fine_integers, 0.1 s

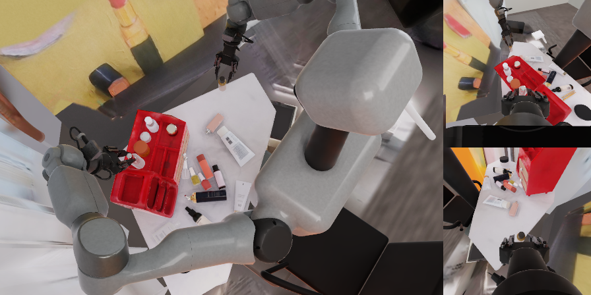R 450 -257 79, -13 49 -86, 97 26 0, 48. L 474 229 268, -13 -48 -87, -96 26 0, 29. Camera 59 294 1422, 16 -22 -96, -81 -59 0
44970,-25702,7857,-16351,-21325,-4486,4819,47380,22930,26789,16359,-21410,4367,2881

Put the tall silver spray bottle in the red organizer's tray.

44997,-25569,7857,-16333,-21341,-4466,566,47393,22930,26767,16359,-21413,4357,5012
